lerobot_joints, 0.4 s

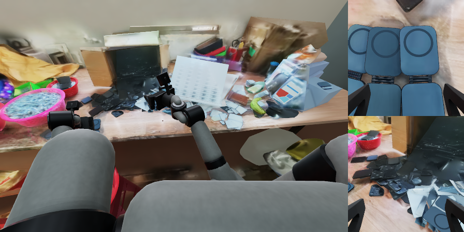R joints 9 -7 -35 -119 -14 38 -20, 558 158 213, 68 71 -17, 72 -69 -4, 84. L joints 8 25 36 -115 2 72 -28, 481 510 67, 58 22 -78, 28 -96 -6, 77. Torso joints 567. Base. Camera 64 61 572, 70 0 -72, 0 -100 0
{"right_j1.pos": 8.6, "right_j2.pos": -6.9, "right_j3.pos": -34.7, "right_j4.pos": -118.9, "right_j5.pos": -13.7, "right_j6.pos": 38.3, "right_j7.pos": -19.9, "right_grip.pos": 94, "left_j1.pos": 7.9, "left_j2.pos": 25.2, "left_j3.pos": 36.2, "left_j4.pos": -115.2, "left_j5.pos": 2.0, "left_j6.pos": 72.4, "left_j7.pos": -27.6, "left_grip.pos": 85, "t1.pos": 567.2, "forward.pos": 0.0, "left.pos": 0.0, "turn_left.pos": 0.0}

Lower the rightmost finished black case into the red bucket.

{"right_j1.pos": 8.6, "right_j2.pos": -6.9, "right_j3.pos": -34.7, "right_j4.pos": -118.9, "right_j5.pos": -13.7, "right_j6.pos": 38.3, "right_j7.pos": -19.9, "right_grip.pos": 95, "left_j1.pos": 0.5, "left_j2.pos": 22.6, "left_j3.pos": 31.2, "left_j4.pos": -106.1, "left_j5.pos": -0.9, "left_j6.pos": 71.6, "left_j7.pos": -23.0, "left_grip.pos": 85, "t1.pos": 567.2, "forward.pos": 0.0, "left.pos": 0.0, "turn_left.pos": -0.1}
